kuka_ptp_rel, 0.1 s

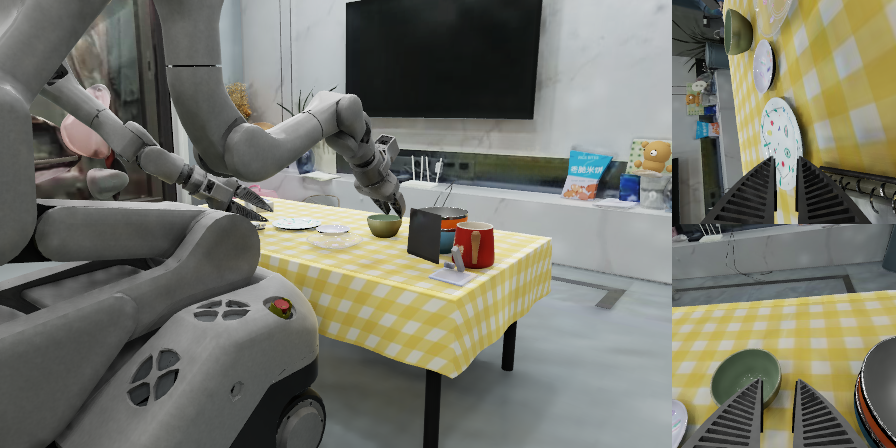R joints -46 3 -2 -107 7 -61 0, 653 -138 81, 76 16 -63, 9 -98 -15, 32. L joints 23 76 82 -118 23 28 13, 531 207 47, 81 -32 -49, -46 19 -87, 21. Camera -444 -872 338, 75 63 -22, 65 -76 0

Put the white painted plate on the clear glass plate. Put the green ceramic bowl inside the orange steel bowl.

R: GRIP(31.5)
L: PTP_REL {A1 -0.02, A2 -0.05, A3 0.00, A4 0.00, A5 0.00, A6 0.08, A7 -0.04}
L: GRIP(22.1)
